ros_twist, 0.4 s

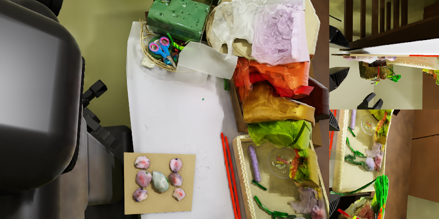R 362 -233 239, 78 11 -61, 13 -99 -1, 94. L 68 79 8, 70 -72 1, -1 0 100, 32. Camera 206 -96 922, 3 29 -96, 100 -9 0

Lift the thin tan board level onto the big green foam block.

right_twist: {linear: {x: 0.000, y: 0.000, z: 0.000}, angular: {x: 0.00, y: 0.00, z: 0.00}}
right_gripper: {position: 0.094}
left_twist: {linear: {x: 0.057, y: -0.073, z: -0.009}, angular: {x: 0.01, y: 0.02, z: -0.12}}
left_gripper: {position: 0.018}
